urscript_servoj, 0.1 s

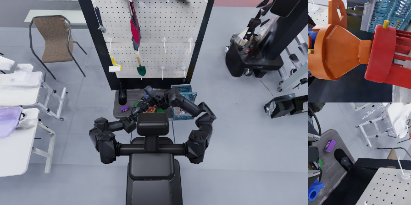R joints -49 -27 47 -121 -95 66 -43, 413 62 383, 46 61 -65, 79 -61 -1, 50. L joints -42 34 -97 -76 -117 44 -21, 515 40 209, 86 -51 0, 50 84 -20, 62. Camera -184 -17 1480, 46 1 -89, 0 -100 0
servoj([-0.8550, -0.4759, 0.8129, -2.1051, -1.6498, 1.1606, -0.7511]) # right
rq_move(136) # right
servoj([-0.7287, 0.5849, -1.6897, -1.3332, -2.0424, 0.7602, -0.3722]) # left
rq_move(107) # left

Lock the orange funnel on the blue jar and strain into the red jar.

servoj([-0.7267, 0.5942, -1.6855, -1.3386, -2.0267, 0.7607, -0.3585]) # left
rq_move(205) # left
